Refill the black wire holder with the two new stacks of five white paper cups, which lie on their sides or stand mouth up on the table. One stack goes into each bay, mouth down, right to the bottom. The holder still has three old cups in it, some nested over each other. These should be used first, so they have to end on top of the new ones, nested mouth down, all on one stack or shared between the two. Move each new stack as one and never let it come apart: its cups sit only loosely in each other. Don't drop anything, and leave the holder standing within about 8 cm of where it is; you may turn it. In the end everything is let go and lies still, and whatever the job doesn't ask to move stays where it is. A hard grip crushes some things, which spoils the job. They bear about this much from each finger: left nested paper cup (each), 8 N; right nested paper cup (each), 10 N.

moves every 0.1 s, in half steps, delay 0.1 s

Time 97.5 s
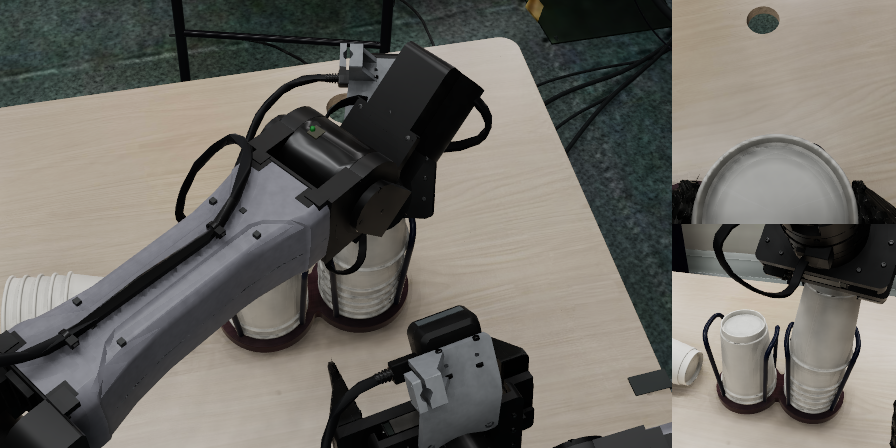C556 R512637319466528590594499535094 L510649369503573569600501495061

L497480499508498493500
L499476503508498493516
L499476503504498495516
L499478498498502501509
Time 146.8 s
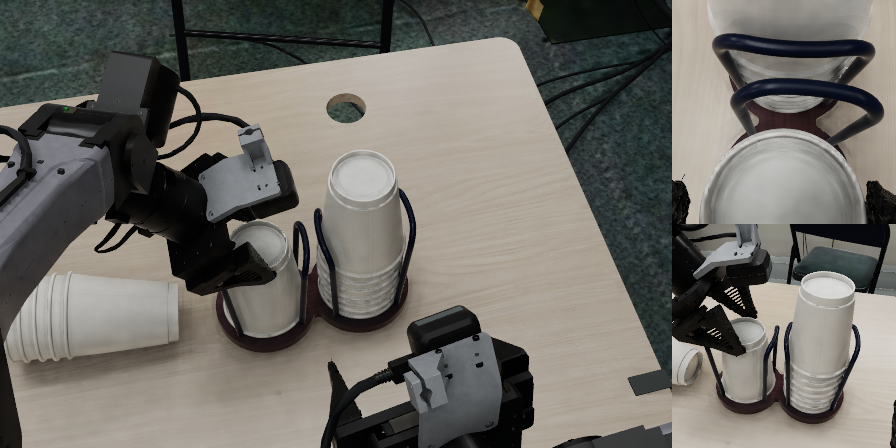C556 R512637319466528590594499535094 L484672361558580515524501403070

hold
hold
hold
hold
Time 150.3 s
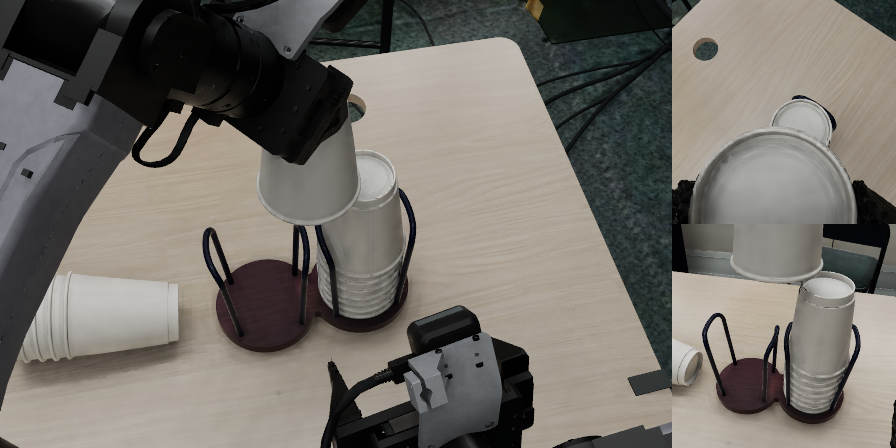C556 R512637319466528590594499535094 L500617360536577552580503440062

L539488554524392469500
L524490548524408473500
L499490539520434482500
L487490530515454490500
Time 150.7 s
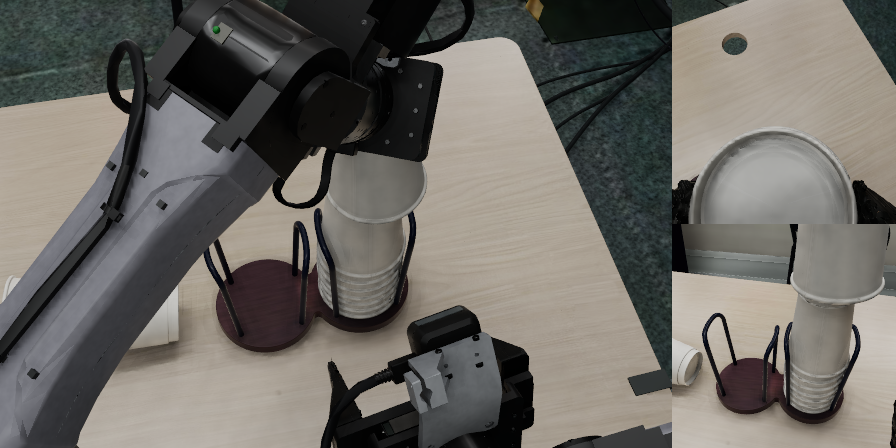C556 R512637319466528590594499535094 L510620362516574565598497479062

L482484521514470492500
L487482518513480495500
L492484514512484498500
L493486513511486499500
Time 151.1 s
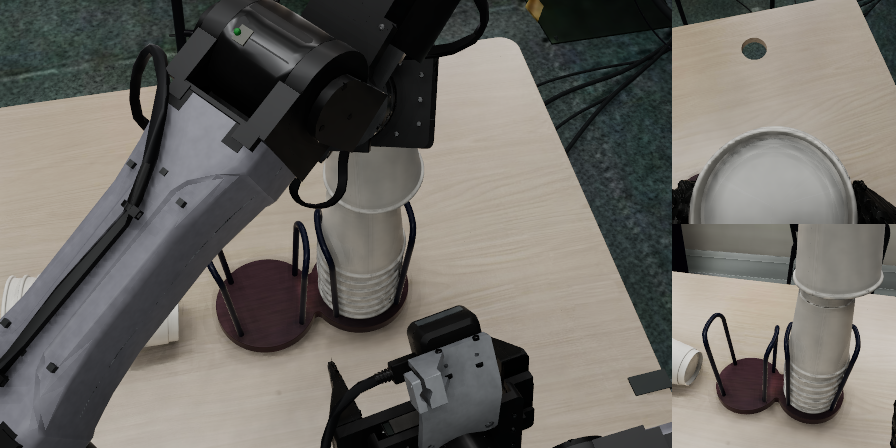C556 R512637319466528590594499535094 L508620364510573568599495490062

L494488515510492497500
L496490514508496498500
L496490514506496499500
L500490512508496498500
L500490512508496498500
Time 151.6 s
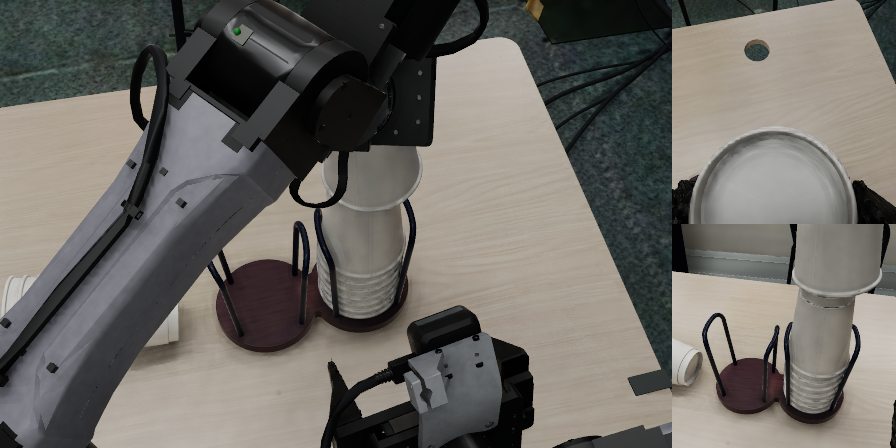C556 R512637319466528590594499535094 L508620364510572568600495492062

L500492512506496499500
L500492512506496499500
L500492512506496499500
L499492510506496499500
L499492510506496499500
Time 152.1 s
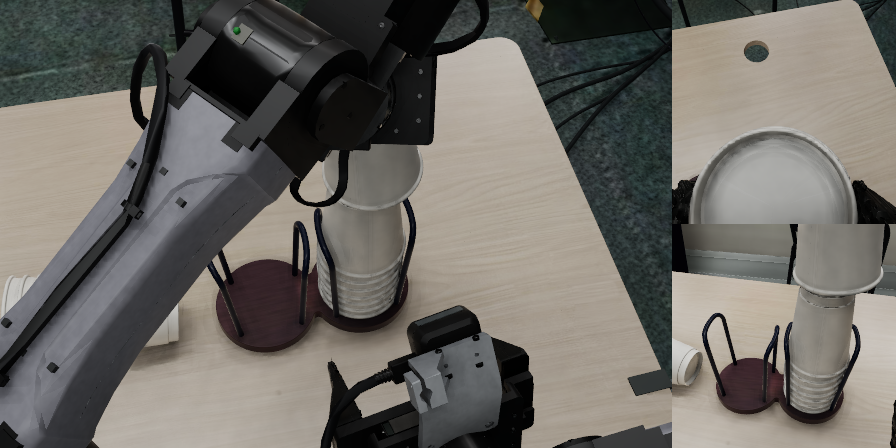C556 R512637319466528590594499535094 L508620364510572569600495492062

L499492510506496499500
L499492510506496499500
L499492510506496499500
L499492510506496499500
L499494510506496499500
L505500518512494505500
L512508525516494512500
L509540525504496516500
L505570518491500516500
L506564515495500507500
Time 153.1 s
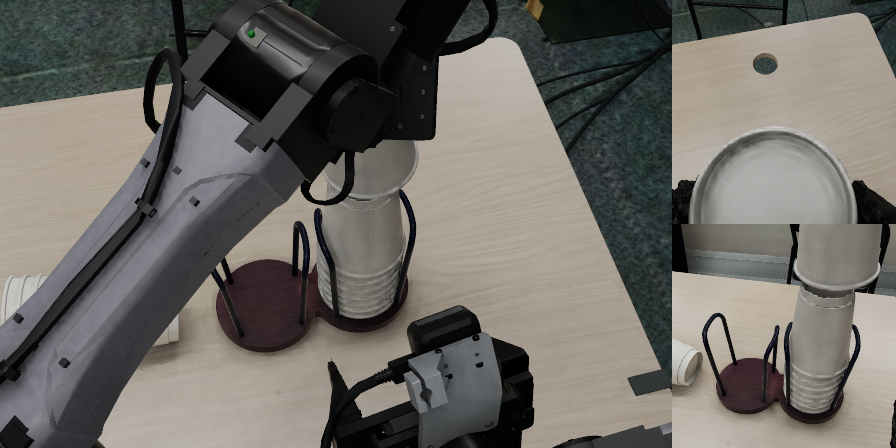C556 R512637319466528590594499535094 L508622367505570571600499494062

L507542512505500497500
L503534510512498493500
L494516506520496491500
L490488503521496488500
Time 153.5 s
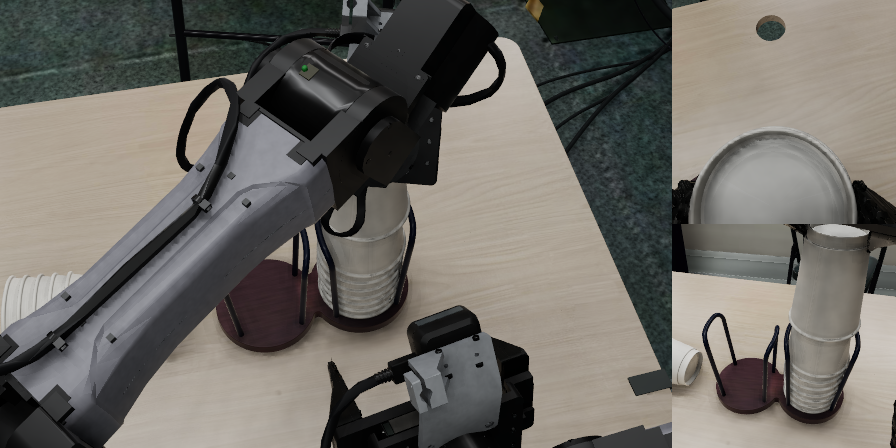C556 R512637319466528590594499535094 L509638368501575566600505494062

L492474502518496492500
L496464505516498491500
L494468501513498495500
L492470498511498496500
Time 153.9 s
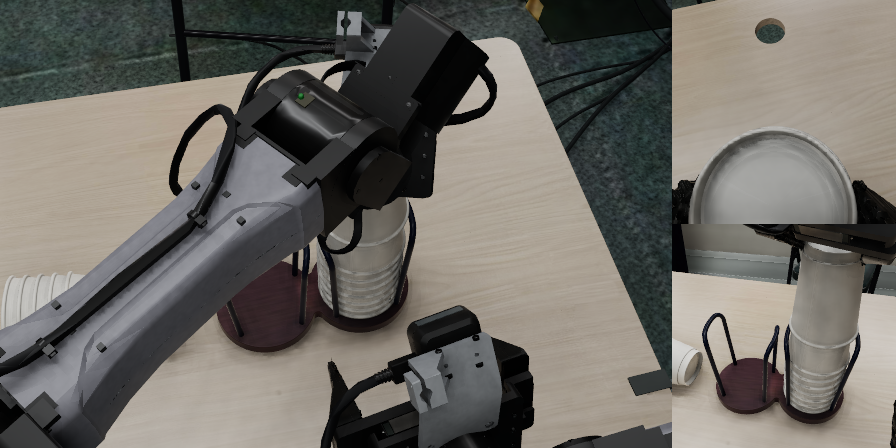C556 R512637319466528590594499535094 L509640368501573568600503494062

L490470499511498496500
L498486497503500498500
L504502495497502499500
L504500495
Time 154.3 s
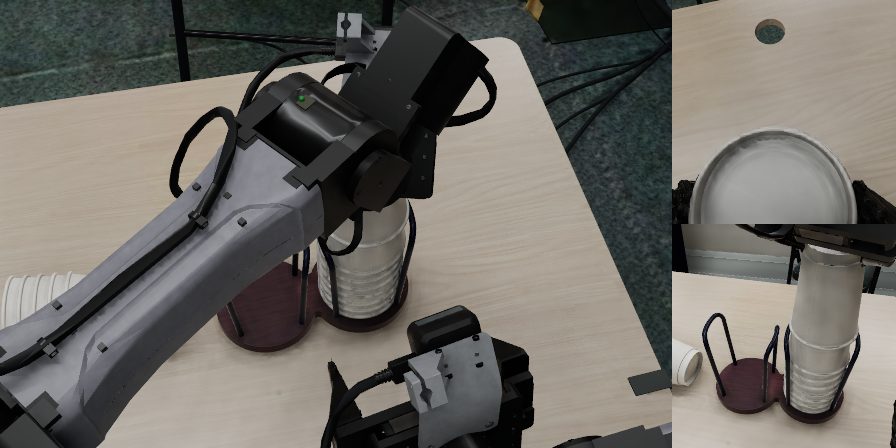C556 R512637319466528590594499535094 L509640368502573569600503494062

L504500495
L503500496
L503500496
L504500495
L503500496
L503500496
L503502496
L504502495
L504502495
L504502495
L503502496
L503502496
L505492479499506498500
L505482463500510496500
L501482465501508497500
L500480468501508497500
L500484488501504497500
L497496502500500500500
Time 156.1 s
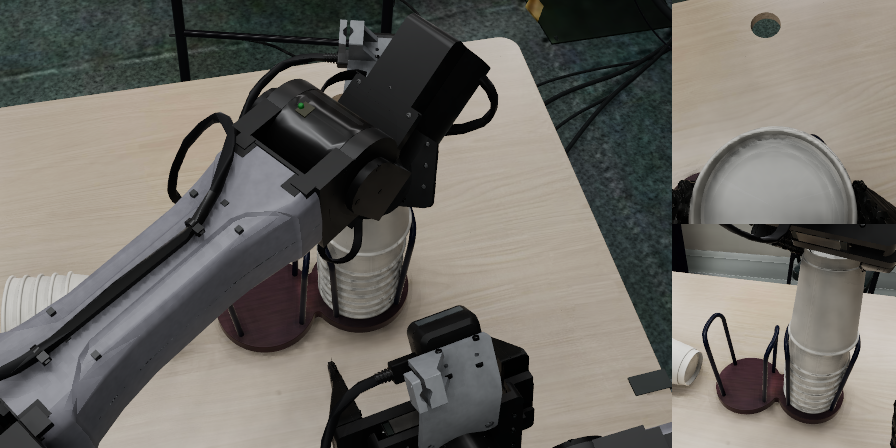C556 R512637319466528590594499535094 L509641366503573568600503493062

L497498502
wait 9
L500500500501502502500
hold
L504522503497502506500
L507544508491502509500
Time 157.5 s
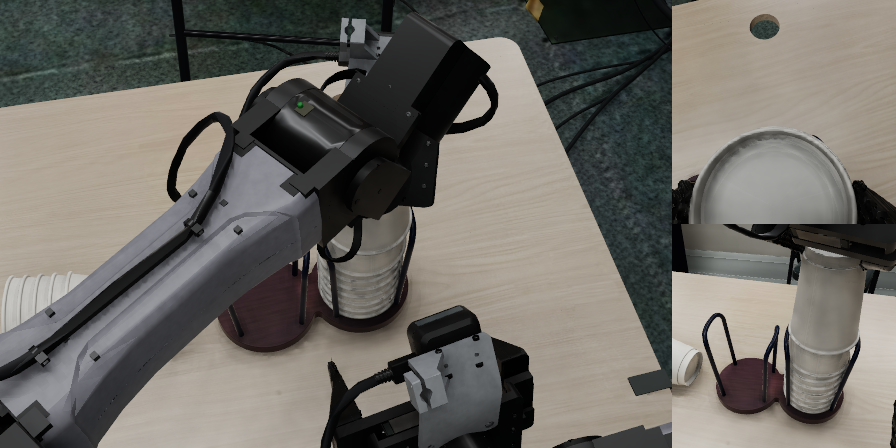C556 R512637319466528590594499535094 L509640366503573568600504492062

L508550507491502509500
L506546506492500507500
L503524501496500505500
L500514500
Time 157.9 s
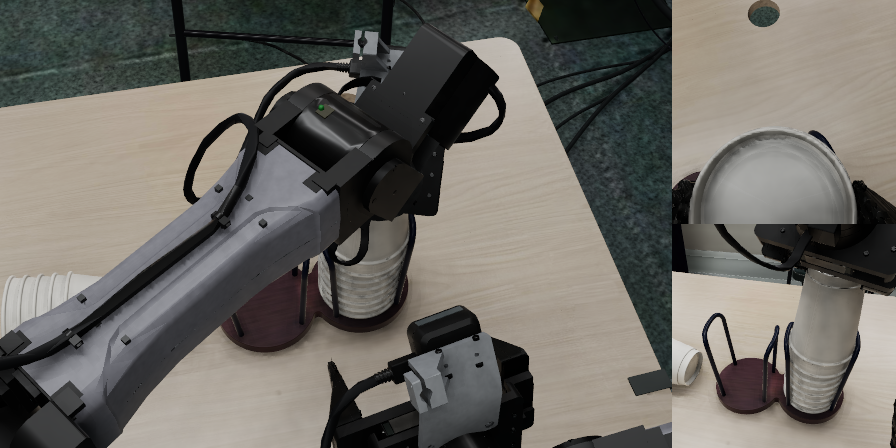C556 R512637319466528590594499535094 L510646367501576566599507491062

L500512500
L500512500
L500512500
L500512500
L500512500
L500512500
L499510498
L499508498
L499508498
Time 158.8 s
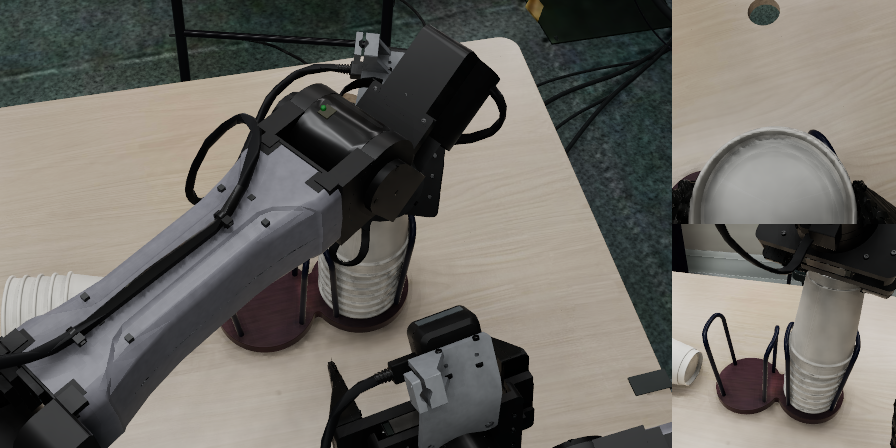C556 R512637319466528590594499535094 L510646367500576565599507491062

L499508498
L499508498
L499508498
L499508498
L499508498
L499508498
L499508498
L499508498
L497508499497498499516
L497508499497498499516
L499506498498498501509
L499506498
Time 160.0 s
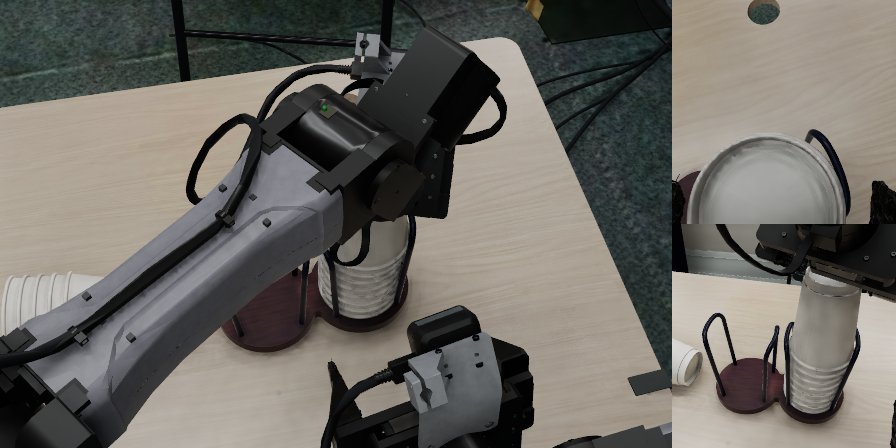C556 R512637319466528590594499535094 L510647367500576565599508491077

L499504498
hold
L497498499
L497494499500500500500
L496478497
L495462496
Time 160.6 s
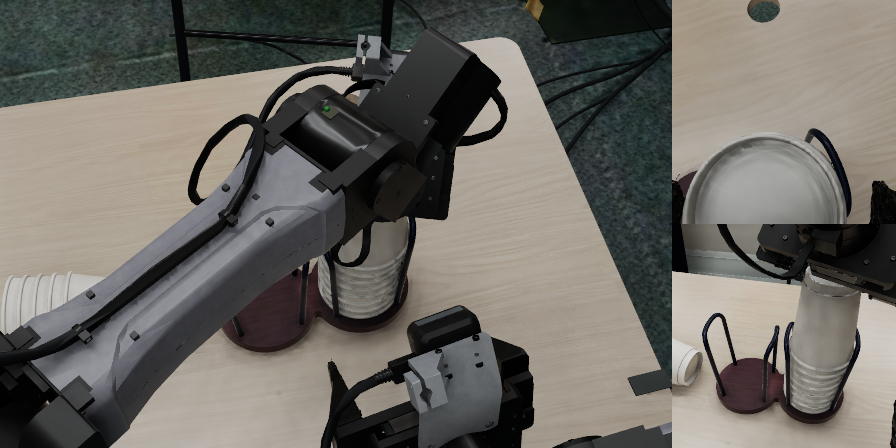C556 R512637319466528590594499535094 L510647367500576565599508491077

L479424503503506505500
L462392510505510509500
L420370508509518520512
L381366504509524529512
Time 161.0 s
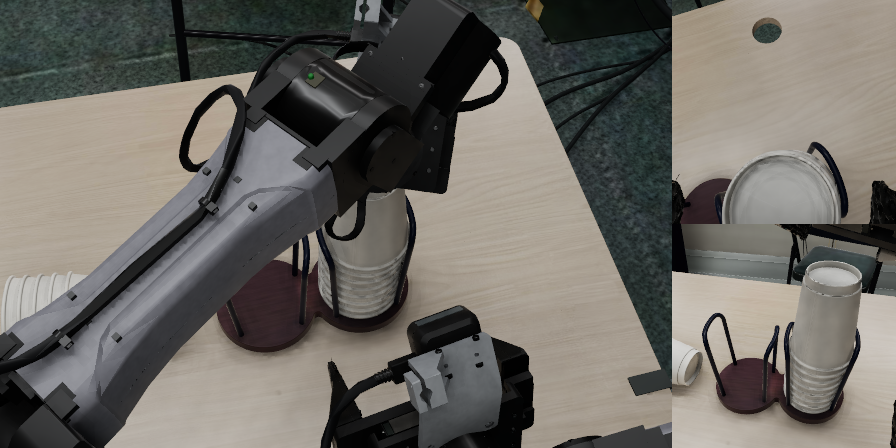C556 R512637319466528590594499535094 L509635369501574568599509488080

L361420501497530545511
L359446501491538553506
L359508493473546558500
L360564486458554564500
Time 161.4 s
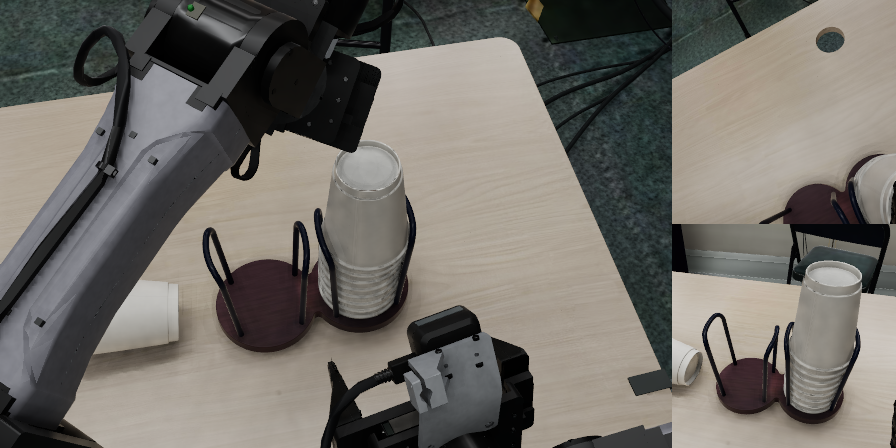C556 R512637319466528590594499535094 L488628374492575566593530477093

L361592472447558561500
L366594464441562555500
L373576456444564543500
L375568448444566535500
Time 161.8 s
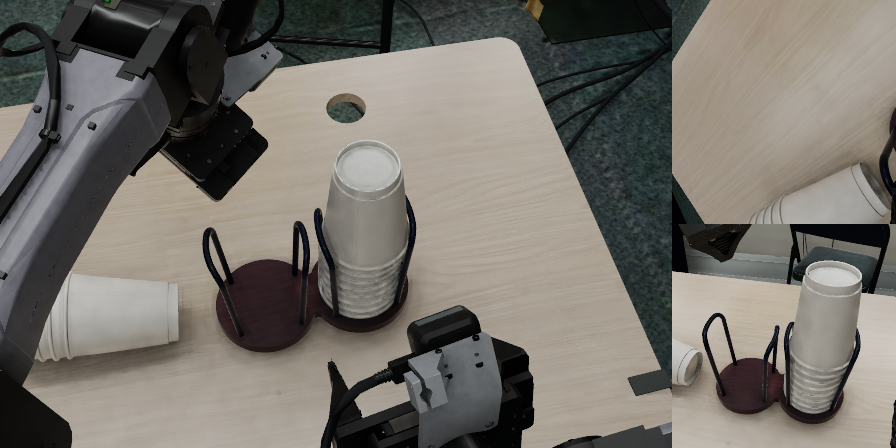C556 R512637319466528590594499535094 L464645373479587545572545447093

L379572430441568526500
L385566420439570518500
L395556410442570507500
L406552404443570500500
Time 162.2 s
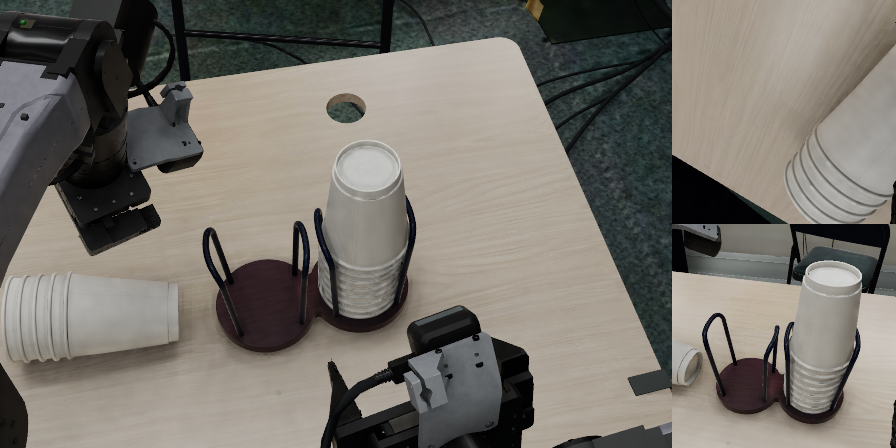C556 R512637319466528590594499535094 L442661365474594521547531417093

L426542404448566492500
L442532408454560487500
L467514424467548486500
L485502435476536486500
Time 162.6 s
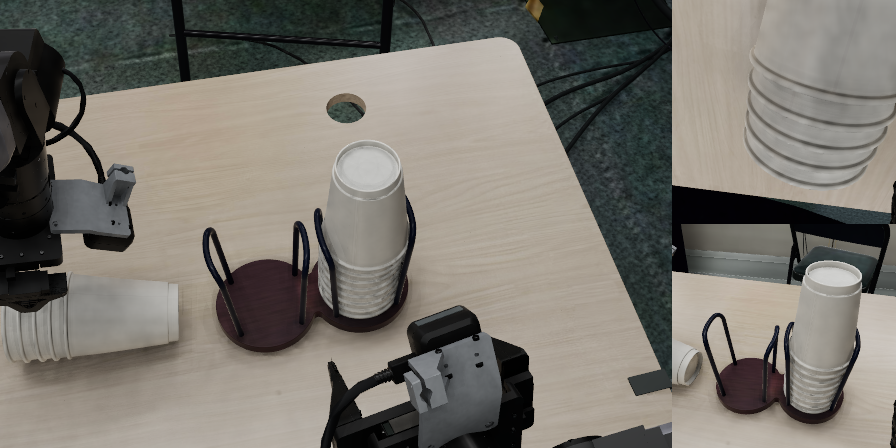C556 R512637319466528590594499535094 L427672354478597502522507403093

L502488453486524487500
L507482464491514489500
L509480467495508491500
L508480468495504491500
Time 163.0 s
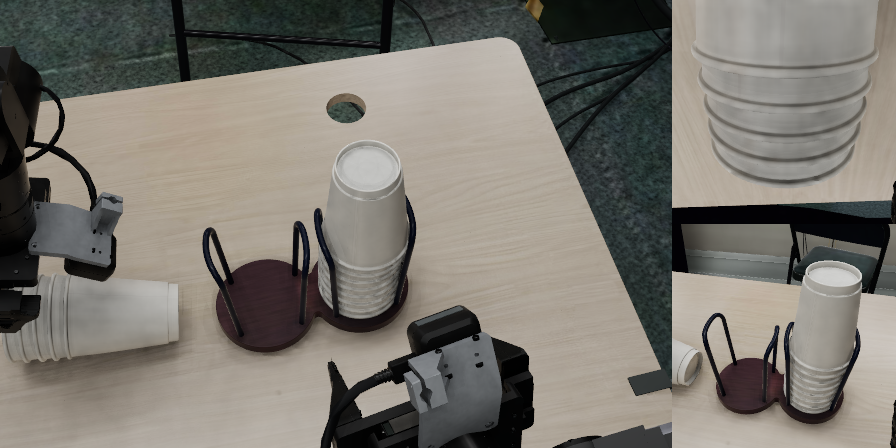C556 R512637319466528590594499535094 L425674351480598498511500401093

L504486482497502495500
L499492498499500498500
L499492498
L499492498
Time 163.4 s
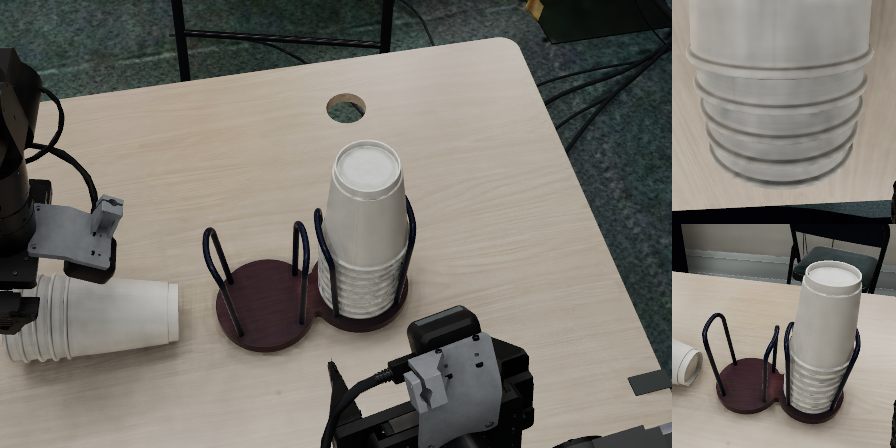C556 R512637319466528590594499535094 L425674351480598498509500400093

L499492498
L499492498
L501492497
L499496494
L501498490
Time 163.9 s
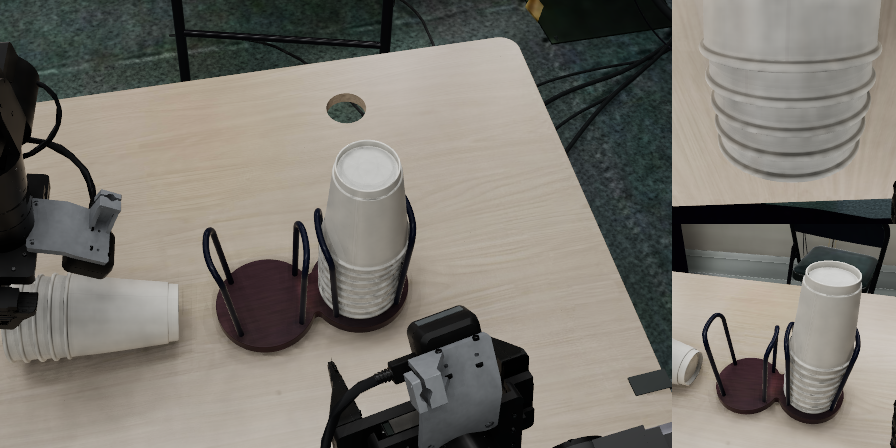C556 R512637319466528590594499535094 L425673352480598500509501400093

L501500490
L501500490
L501500490
L501500490
L501500490
L503500489
L502500492
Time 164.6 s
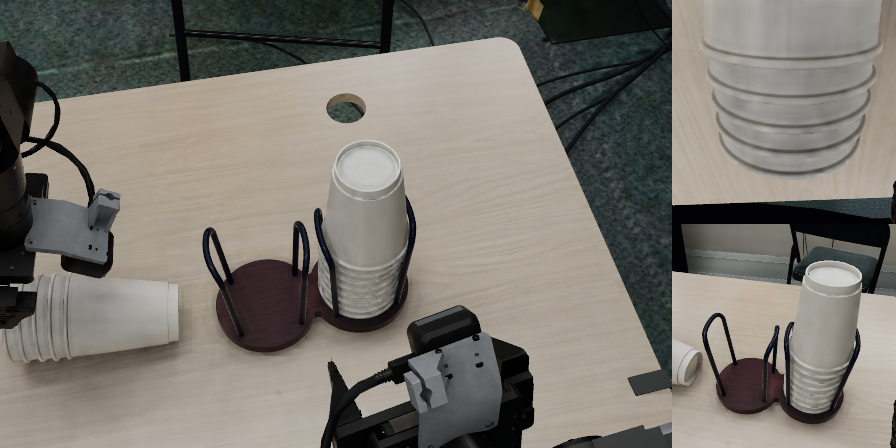C556 R512637319466528590594499535094 L424673352480598499510501400093

L503500494
L503500496
L503500496
L503500496
L503500496
L503500496
L503500496
L503500496
hold
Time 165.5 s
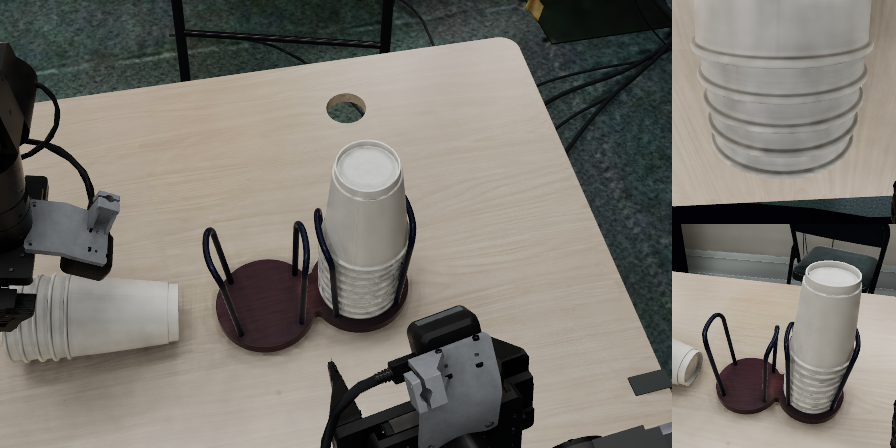C556 R512637319466528590594499535094 L424673351481598498510500400093

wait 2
L498510492504496500500
L492520486507492501500
L495540487508492498500
L496544497514492497500
L495554512514496497500
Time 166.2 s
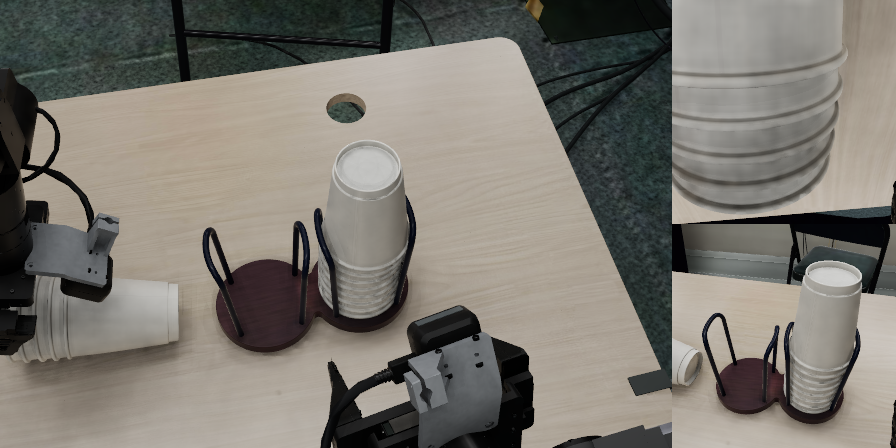C556 R512637319466528590594499535094 L424679347482598493511495401093

L493568516508500498500
L493562516506502499500
L494560515506502499500
L497542511506502499500
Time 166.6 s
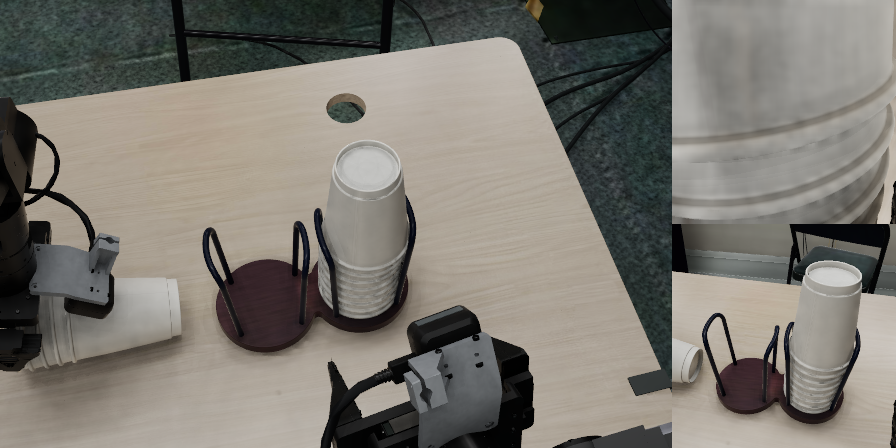C556 R512637319466528590594499535094 L423687347483598494512496401093

L498526513507500501500
L500516512507500501500
L499514507
L497508511506500503500
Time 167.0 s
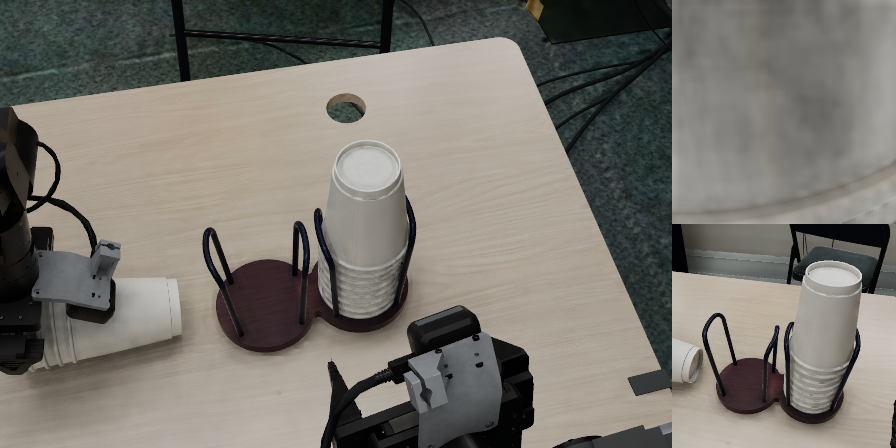C556 R512637319466528590594499535094 L422690348483599495512497401093

L493502516507500505500
L493502516507500505500
L493502516507500505500
L493502516507500505500
L493502516507500505500
L495502512505500504500
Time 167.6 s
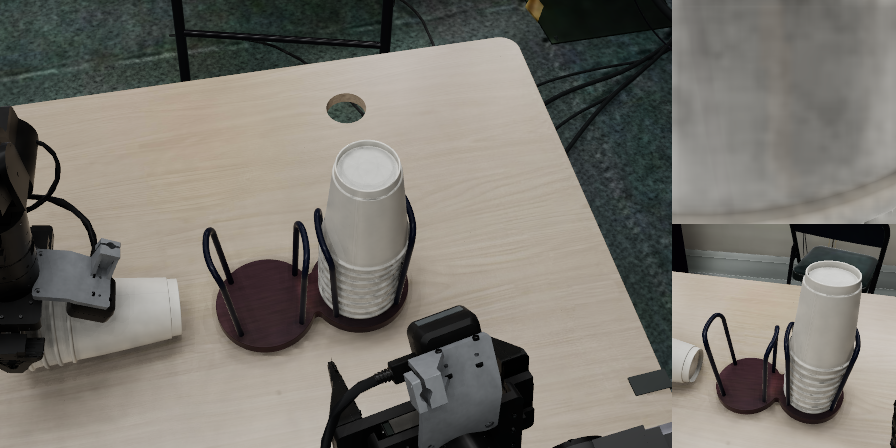C556 R512637319466528590594499535094 L422690349483599496512498401093

L495502507
L497502504
hold
hold
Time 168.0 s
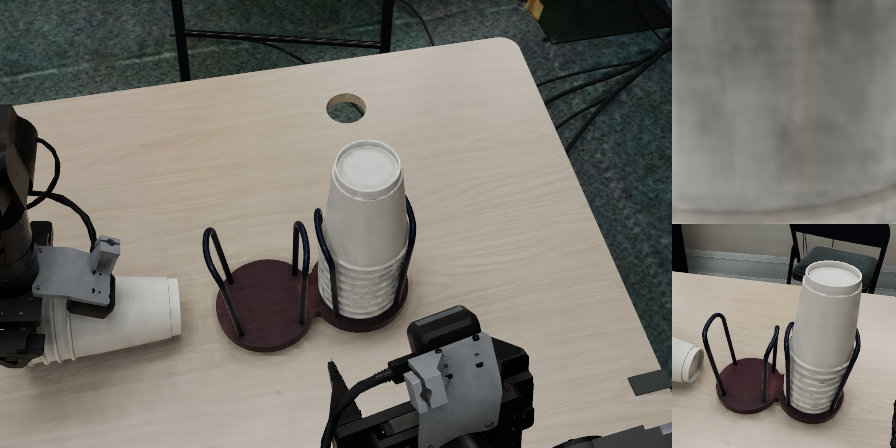C556 R512637319466528590594499535094 L422690350483598498512500401093

hold
hold
hold
hold
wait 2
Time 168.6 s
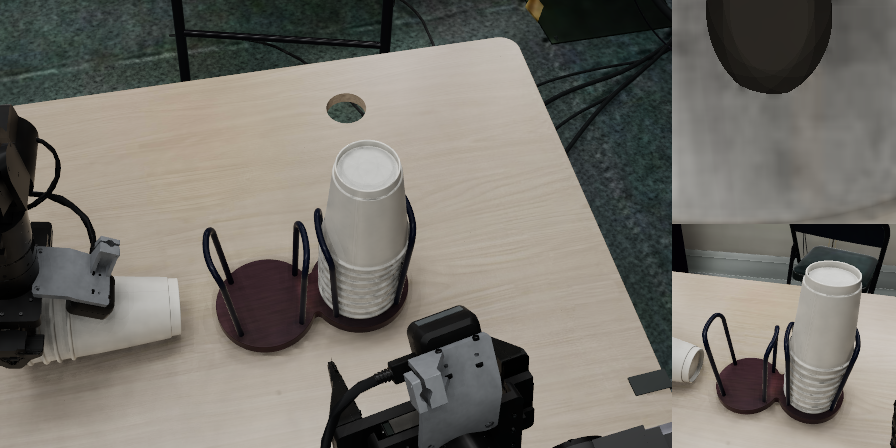C556 R512637319466528590594499535094 L421690350482598498512500401093

hold
L506506483496490500500
L515512464490482499500
L515512464490482499500
L513512465488488500500
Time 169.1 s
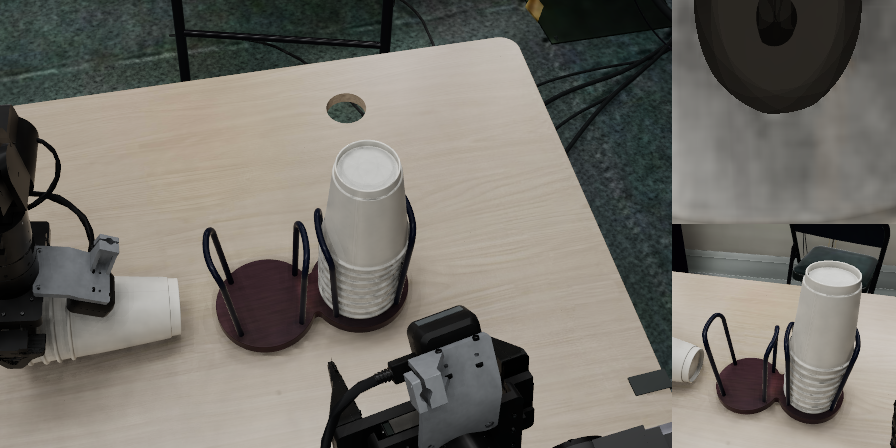C556 R512637319466528590594499535094 L421690349482598497516500401093

L510508469490494499500
L509506470490496499500
L503502485495498498500
L497496499500500500500
